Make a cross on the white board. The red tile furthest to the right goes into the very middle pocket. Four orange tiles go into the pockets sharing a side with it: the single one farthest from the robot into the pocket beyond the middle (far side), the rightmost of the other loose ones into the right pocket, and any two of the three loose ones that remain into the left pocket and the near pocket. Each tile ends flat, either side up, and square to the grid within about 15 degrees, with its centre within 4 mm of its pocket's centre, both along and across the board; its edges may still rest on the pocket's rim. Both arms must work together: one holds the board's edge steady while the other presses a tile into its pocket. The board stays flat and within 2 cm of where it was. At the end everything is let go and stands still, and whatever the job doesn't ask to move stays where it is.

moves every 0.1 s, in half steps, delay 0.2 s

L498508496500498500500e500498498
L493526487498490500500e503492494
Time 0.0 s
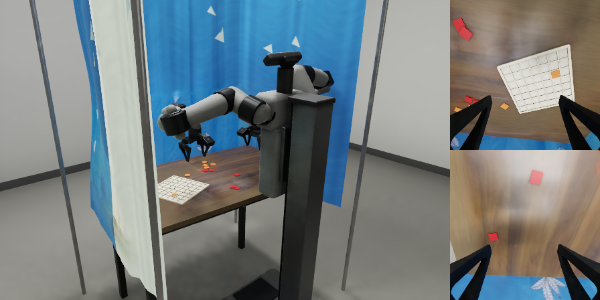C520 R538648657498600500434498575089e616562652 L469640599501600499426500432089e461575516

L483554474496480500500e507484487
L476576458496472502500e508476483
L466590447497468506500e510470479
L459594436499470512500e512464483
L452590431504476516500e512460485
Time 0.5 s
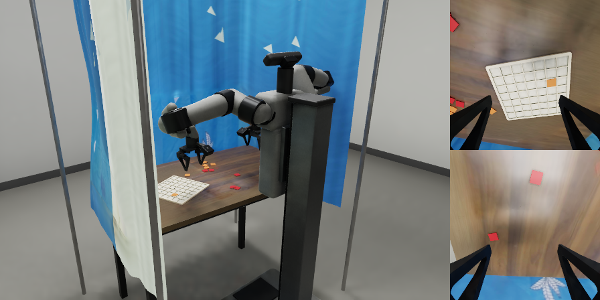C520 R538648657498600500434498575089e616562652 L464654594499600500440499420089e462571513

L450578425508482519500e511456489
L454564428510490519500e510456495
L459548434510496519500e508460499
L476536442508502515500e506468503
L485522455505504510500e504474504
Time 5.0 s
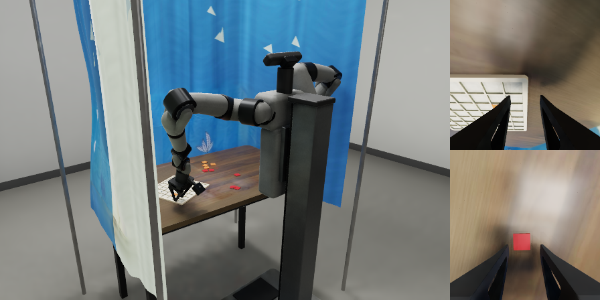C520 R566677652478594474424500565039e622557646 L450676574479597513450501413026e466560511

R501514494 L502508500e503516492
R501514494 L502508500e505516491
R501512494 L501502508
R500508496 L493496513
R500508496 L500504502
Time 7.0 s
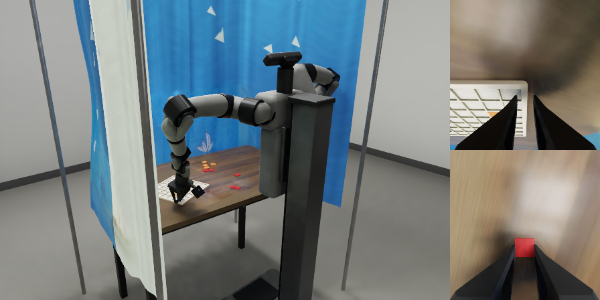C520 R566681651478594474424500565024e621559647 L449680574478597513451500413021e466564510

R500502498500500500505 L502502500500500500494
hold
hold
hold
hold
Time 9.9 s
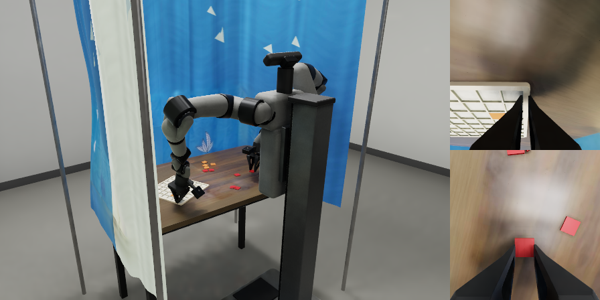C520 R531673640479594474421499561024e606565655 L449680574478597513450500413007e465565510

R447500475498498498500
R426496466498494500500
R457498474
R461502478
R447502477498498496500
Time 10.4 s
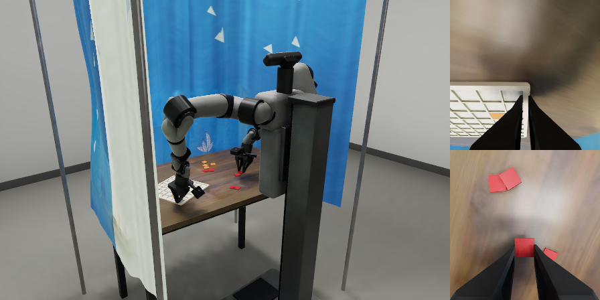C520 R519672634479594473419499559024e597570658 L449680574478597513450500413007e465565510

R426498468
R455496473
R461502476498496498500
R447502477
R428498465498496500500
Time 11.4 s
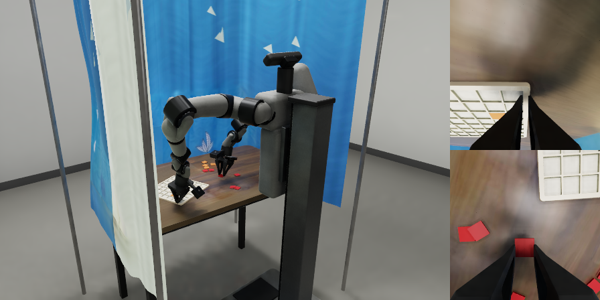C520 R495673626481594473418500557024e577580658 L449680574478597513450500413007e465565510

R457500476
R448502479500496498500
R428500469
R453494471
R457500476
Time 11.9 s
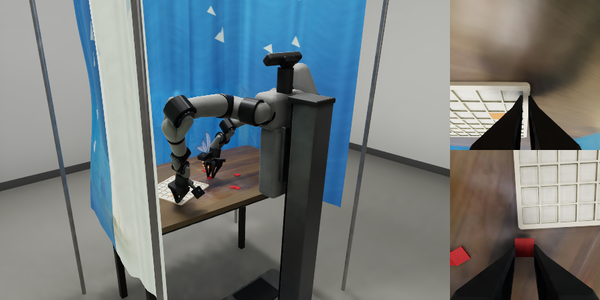C520 R481673621482594472416501555024e564585655 L449680574478597513450500413007e465565510

R448504479500496498500
R429500471
R453494471
R455498471
R445504474500496500500
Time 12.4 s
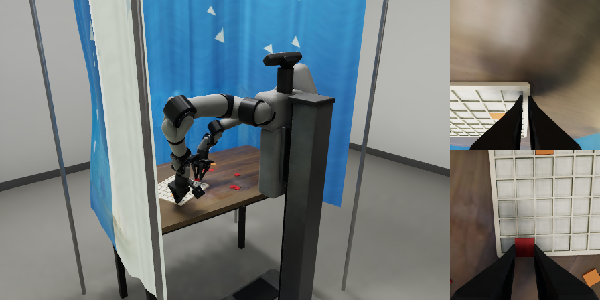C520 R466673615483594471415500553024e551588648 L449680574478597513450500413007e465565510

R430502469
R452494467498494502500
R463498474498494500500
R464506482
R462506486
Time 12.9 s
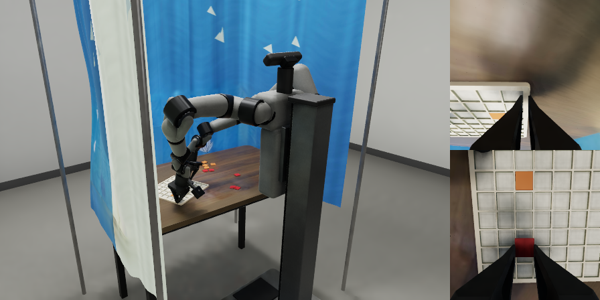C520 R455674610483594471414500551024e542590641 L449680574478597513450500413007e465565510

R465500474
R472500479498496500500
R480502486
R485500488
R487498489
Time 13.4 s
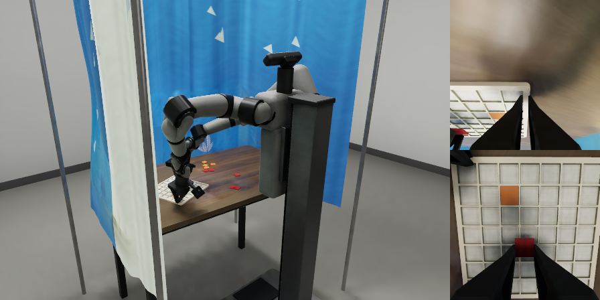C520 R447676608484594471414501550024e535591634 L449680574478597513450500413007e465565510

R491502491
R495508494
R500512496
R500510496
R500504496
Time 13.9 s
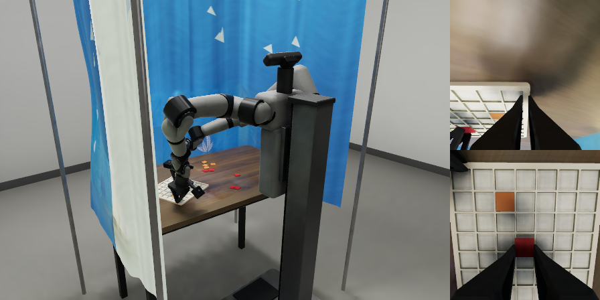C520 R446677607484594471414501550024e533591631 L449680574478597513450500413007e465565510

R498500496
R498498496
R498498498
R498498496
hold
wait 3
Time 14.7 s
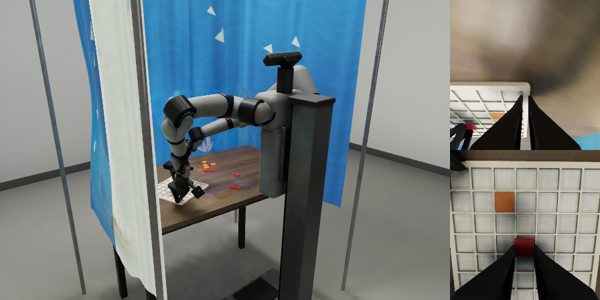C520 R446678607484594470413501550024e533592631 L449680574478597513450500413007e465565510

hold
R500500500
R498502502
R498506502
R500508500
R500508498
R500504498
R500502498500500502514
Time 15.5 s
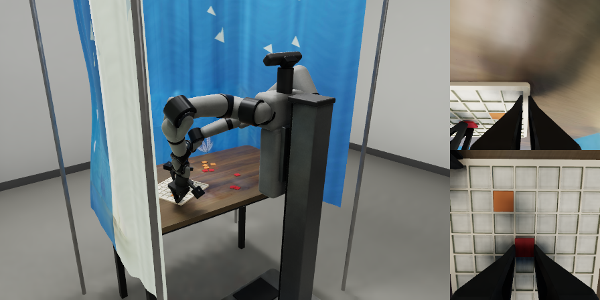C520 R446679607484594470413501550024e533593630 L449680574478597513450500413007e465565510

R498500498500500502514
R500500500500500500510
hold
hold
hold
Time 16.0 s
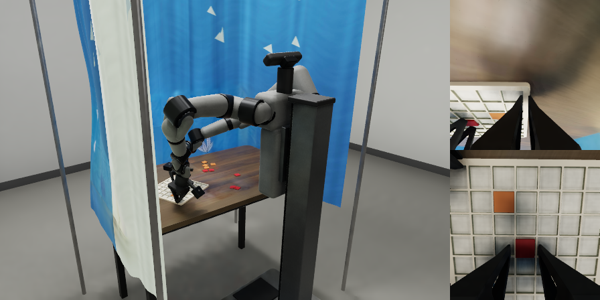C520 R446679607484594470413501550037e533593630 L449680574478597513450500413007e465565510

hold
R500492502
R500484502
R500486500500500500463
R503496506502502500463
R505502508502504498478
R503500506
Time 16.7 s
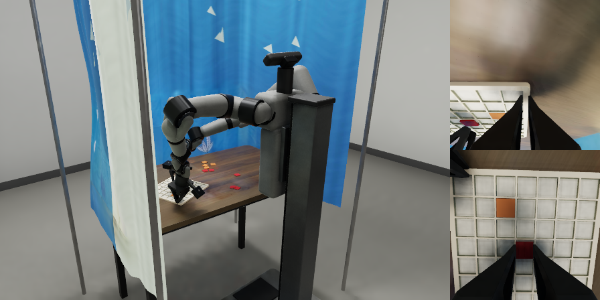C520 R445677606483594470413500549002e533592630 L449680574478597513450500413007e465565510

hold
hold
hold
hold
hold
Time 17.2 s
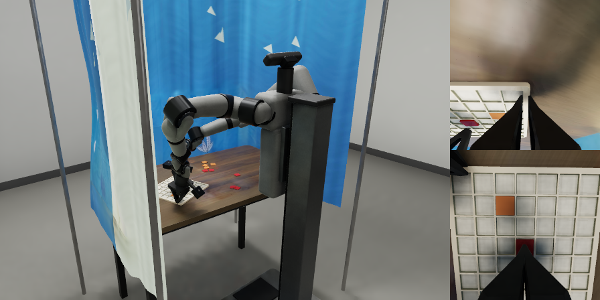C520 R445677606484594470413501550000e533592631 L449680574478597513450500413007e465565510

hold
R502504502
R503506506
R505510506
R505512506
R505510506
R505510506
R502512504
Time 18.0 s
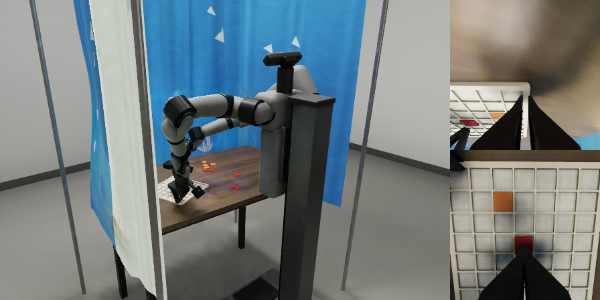C520 R445678607483594471414500550000e533592631 L449680574478597513450500413007e465565510

R500510500
R500510500
R500500500
R500500500
hold
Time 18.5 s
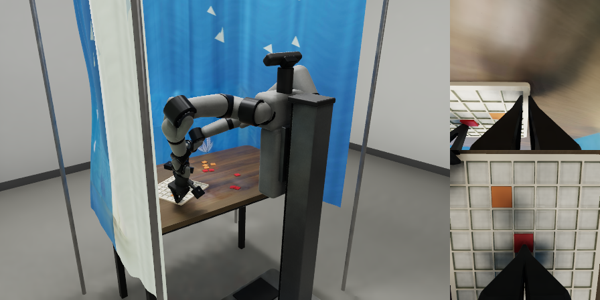C520 R446679608483594470414501551000e533592631 L449680574478597513450500413007e465565510

hold
R497502494
R495502488
R495502490
R497504488
R495504490
R495506492
R497508492
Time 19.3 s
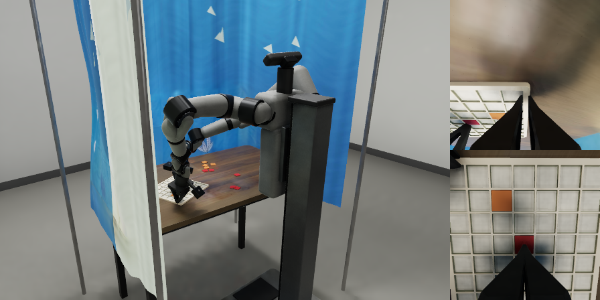C520 R445679607484594471414501551000e533593630 L449680574478597513450500413007e465565510

R499508494
R499506494
R501506494
R501506494
R499504494
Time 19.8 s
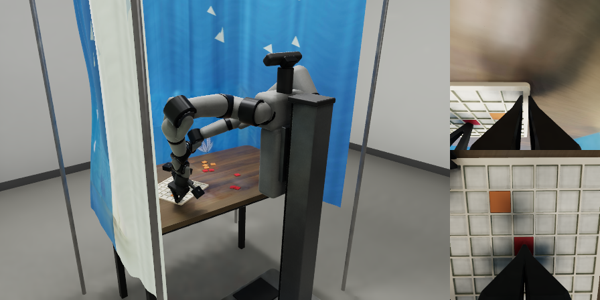C520 R445680607483594471414500551000e532593630 L449680574478597513450500413007e465565510

R499504494
R501506494
R502506496
R501492494
R502482496
R503474508496508502540
R509478531498518500540
R518490558498530500531
R519490570496538502511
R524494574496540502500
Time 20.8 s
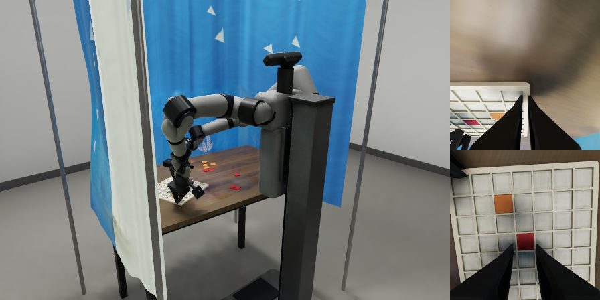C520 R446675610479593471420501560039e536593634 L449680574478597513450500413007e465565510

R526498572496540502500
R525500568496540504500
R525504564494540503500
R527508566494540503500
R525506566496540504500
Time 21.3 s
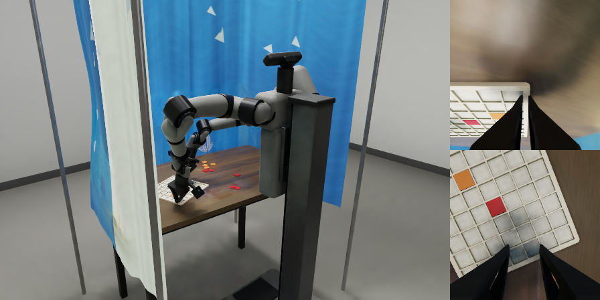C520 R451672628466592478446500584040e546596643 L449680574478597513450500413007e465565510

R527508564496538504500
R527508564496538502500
R527510562496540502500
R526508560496540504500
R526510558496538504500
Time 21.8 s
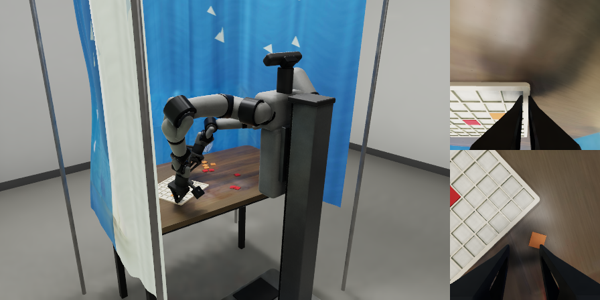C520 R455672644457590489476500597040e554603646 L449680574478597513450500413007e465565510

R527512562496540504500
R526512560498540504500
R526512558498538504500
R526514556498538504500
R524514558498540504500
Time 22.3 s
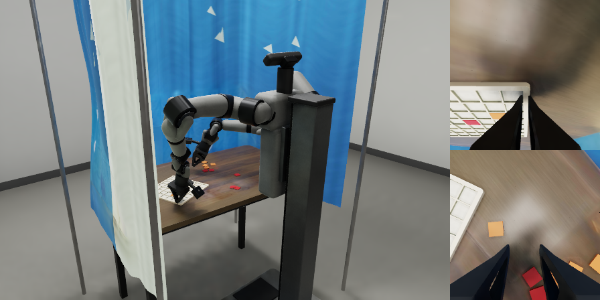C520 R460672661451587506511500599040e561613645 L449680574478597513450500413007e465565510

R522514556498538504500e502552460
R519514550499538506500e493552452
R512514541499534508500
R510514535501530506500
R506508534500524504500
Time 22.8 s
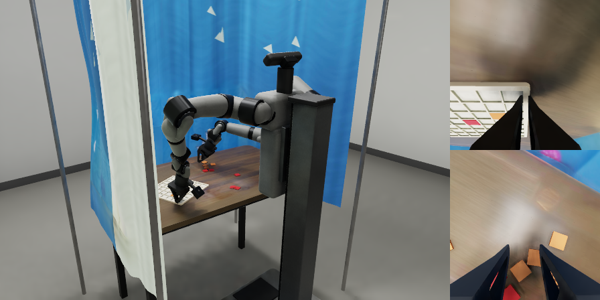C520 R468675679453585525548500588040e562623637 L449680574478597513450500413007e465565510

R507510527500520502500e478520464
R504514522500516502500e478522462
R498518502496510504500
R494512501498506504500
R499510506500506502500
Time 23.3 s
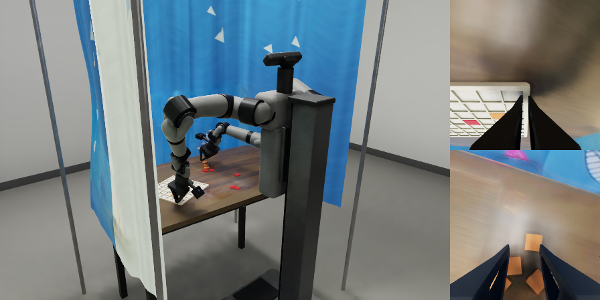C520 R470677687457584534562500578040e558627631 L449680574478597513450500413007e465565510

R503508510500508500500e481510474
R503508510500508500500e479512468
R494508497496506504500
R494506499498504504500
R498506504
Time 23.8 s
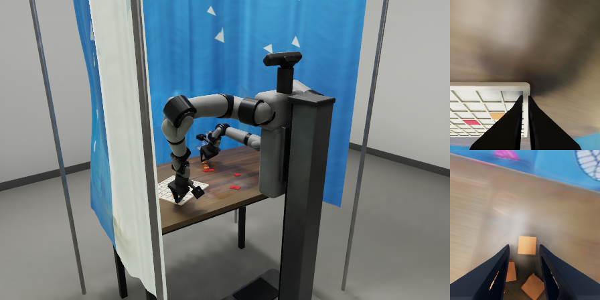C520 R471678690459583537567499575040e556629627 L449680574478597513450500413007e465565510

R500504502e488504481
R500504500e488504481
R495504490
R493502493
R495502494
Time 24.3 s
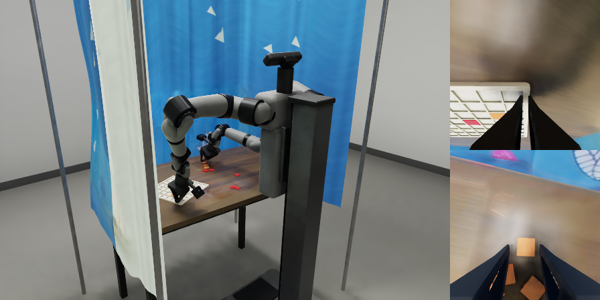C520 R471679691459583539568499574040e554629625 L449680574478597513450500413007e465565510

R496502496
R496502496
hold
hold
hold
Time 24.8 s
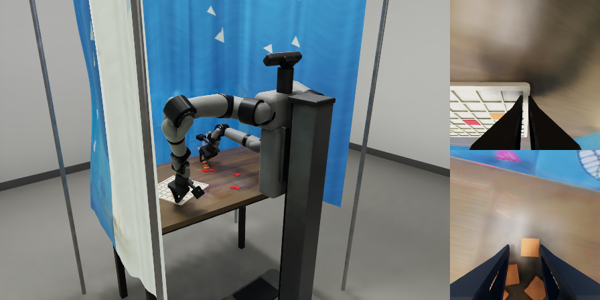C520 R470679690458583538567500574040e554629624 L449680574478597513450500413007e465565510

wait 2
R504504504500504500500
R507506505500506500500
R507506505
R507506507502506498500e484502478
R507504511504508498500e477502472
R500504498
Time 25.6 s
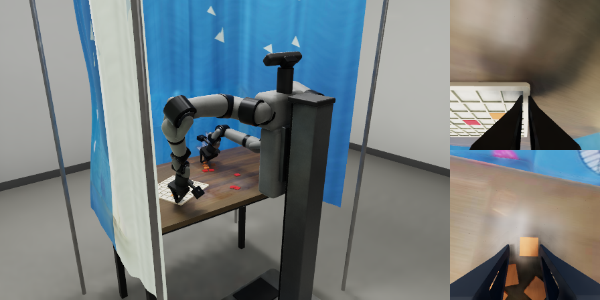C520 R472680692460583540570499571040e553630623 L449680574478597513450500413007e465565510

R496502496
R498504500
R496506500e489500487
R498506498e486500483
R500500500
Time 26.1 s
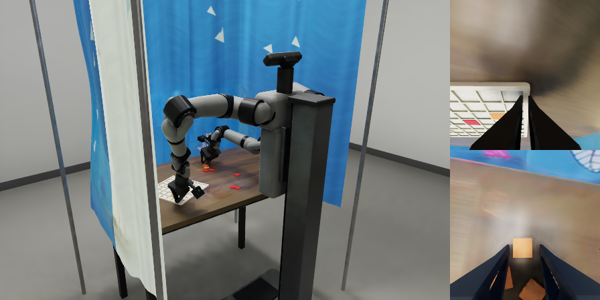C520 R472681693461582541571499570040e550630620 L449680574478597513450500413007e465565510

hold
hold
hold
R500500500502500500479
R500500500502500500479
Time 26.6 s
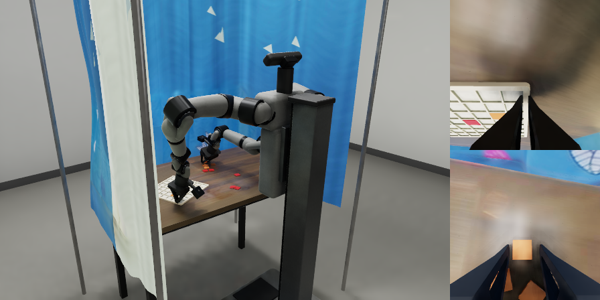C520 R472681693461582541571499570040e549630619 L449680574478597513450500413007e465565510

R502500502502500498489
R502502502500500498495
R500498502502500500495
R502500502502500500495
R502500502500500498505
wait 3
R502486500
R500470500
R493464491502492502500
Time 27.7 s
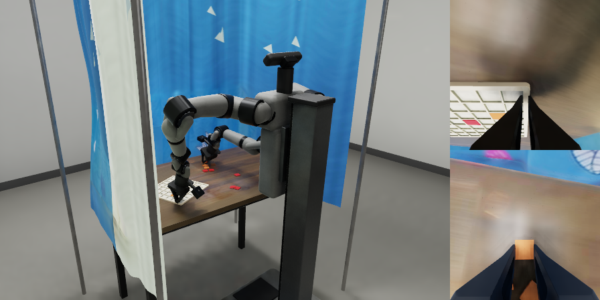C520 R472681692461583540571500570024e549630619 L449680574478597513450500413007e465565510

R483468476502484504500
R477480456500472502500
R478490446498466500500
R476492440496462502500
R476488446498462502500
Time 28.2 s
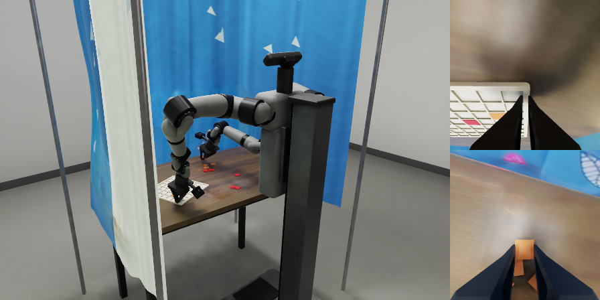C520 R469676684456583534558498581024e553631621 L449680574478597513450500413007e465565510

R474488444500462502500
R474488442500462502500
R474490442498460502500
R472488445498460502500
R472488445500462502500
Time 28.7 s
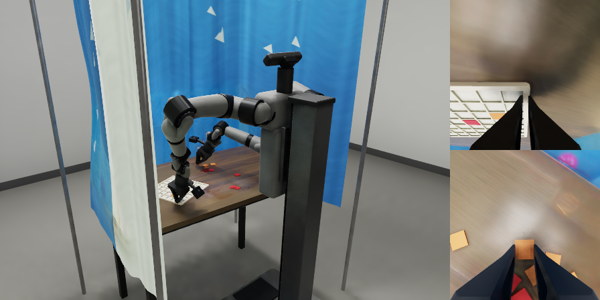C520 R463675669447583516528499596024e560630627 L449680574478597513450500413007e465565510

R472490443498462502500
R474496440498460500500
R476496444498462500500
R474492442498462502500
R474494440498460500500
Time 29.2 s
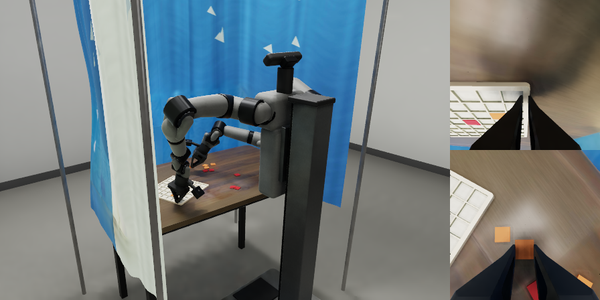C520 R457673655444583500498499600024e562626634 L449680574478597513450500413007e465565510

R475496438498460500500
R474494442498462500500
R474494442498462500500
R474494442500462500500
R467486435500460504500
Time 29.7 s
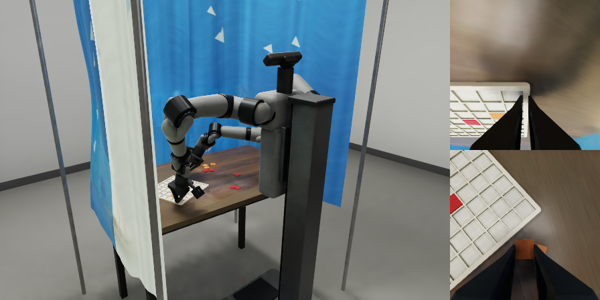C520 R451675639450584479462501593024e558618639 L449680574478597513450500413007e465565510

R467486433498460504500
R469492437498460500500
R469492435498460500500
R469490435498462502500
R471490439498464502500
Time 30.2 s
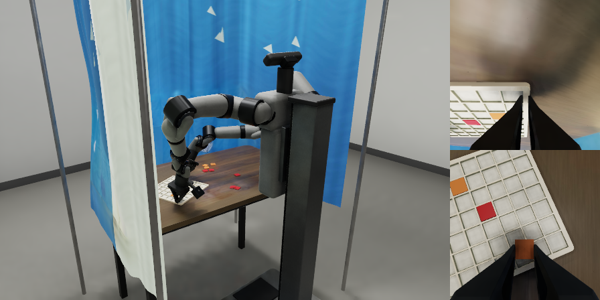C520 R445675626458583464436501577024e551612638 L449680574478597513450500413007e465565510

R481492456500474500500
R484494463500480500500
R484496465498480502500
R488498467498482500500
R489496471498486500500
